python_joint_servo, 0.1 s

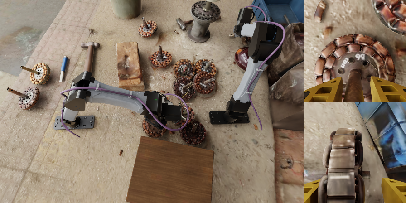R joints -11 121 81 -2 32 -13, 515 -591 89, 52 -65 -56, -40 -76 51, 57. L joints -97 120 100 -66 -9 -61, -28 -21 76, 14 -9 -99, -59 -81 -1, 27. Camera -283 12 844, 42 -2 -91, -4 -100 0
right.servo_j([-0.191, 2.111, 1.419, -0.033, 0.565, -0.224])
right.gripper.move(0.057)
left.servo_j([-1.699, 2.100, 1.752, -1.147, -0.155, -1.064])
left.gripper.move(0.027)

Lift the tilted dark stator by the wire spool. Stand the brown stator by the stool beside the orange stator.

right.servo_j([-0.191, 2.119, 1.428, -0.027, 0.517, -0.228])
right.gripper.move(0.014)
left.servo_j([-1.691, 2.096, 1.738, -1.136, -0.161, -1.047])
left.gripper.move(0.000)
